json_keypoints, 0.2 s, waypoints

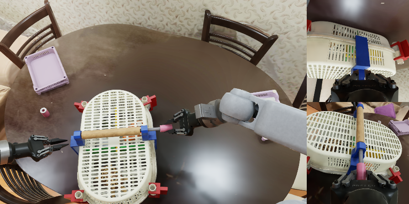R 418 -186 224, 33 59 -74, 94 -21 26, 24. L 486 181 197, 15 -83 -54, 98 18 1, 16. Camera 66 -25 1026, 50 -16 -85, -30 -95 0
{"right": {"points": [378.3, -256.2, 312.9, 397.5, -181.2, 218.6, 438.9, -190.4, 230.0]}, "left": {"points": [467.4, 279.9, 262.4, 503.3, 183.8, 197.6, 468.3, 177.6, 197.2]}}

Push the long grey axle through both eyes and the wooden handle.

{"right": {"points": [378.5, -256.0, 312.9, 408.8, -183.7, 221.5, 428.0, -187.9, 226.9]}, "left": {"points": [462.5, 261.2, 262.7, 492.5, 164.0, 197.9, 468.1, 159.8, 197.6]}}
